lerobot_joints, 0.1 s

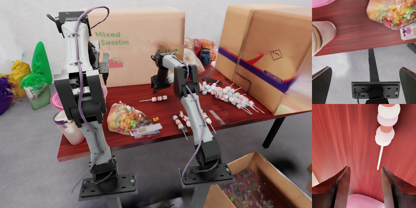R joints 11 145 141 -64 0 92, 558 -45 87, 36 7 -93, -92 -15 -37, 39. L joints 11 85 110 -88 5 11, 272 232 309, 47 0 -89, -2 -100 -1, 87. Camera -377 59 637, 81 -10 -58, -12 -99 0
{"right_j1.pos": 10.9, "right_j2.pos": 145.2, "right_j3.pos": 140.8, "right_j4.pos": -64.2, "right_j5.pos": -0.2, "right_j6.pos": 91.8, "right_grip.pos": 45, "left_j1.pos": 10.8, "left_j2.pos": 85.2, "left_j3.pos": 110.4, "left_j4.pos": -87.9, "left_j5.pos": 5.2, "left_j6.pos": 10.6, "left_grip.pos": 100}

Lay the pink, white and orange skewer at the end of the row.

{"right_j1.pos": 11.0, "right_j2.pos": 147.9, "right_j3.pos": 143.4, "right_j4.pos": -65.7, "right_j5.pos": 0.4, "right_j6.pos": 92.2, "right_grip.pos": 46, "left_j1.pos": 10.8, "left_j2.pos": 85.2, "left_j3.pos": 110.4, "left_j4.pos": -87.9, "left_j5.pos": 5.2, "left_j6.pos": 10.6, "left_grip.pos": 100}
